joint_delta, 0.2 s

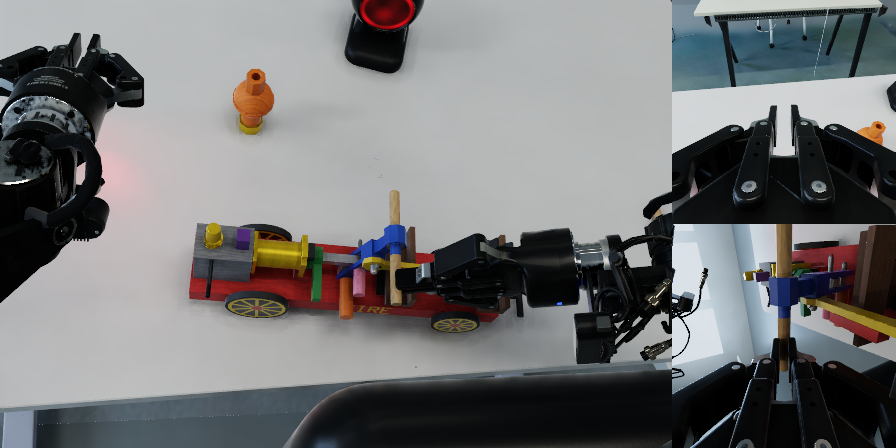R joints 45 -42 7 101 141 -24 -6, 265 -20 163, 8 91 -41, -10 -40 -91, 10. L joints -51 61 -17 -108 -96 1 -35, 484 295 242, 88 -9 -47, -10 -100 0, 15. Camera 3 197 883, 41 -18 -89, -9 -98 16

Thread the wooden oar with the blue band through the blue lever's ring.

R483507535486497476515490 L500500500500500500500501
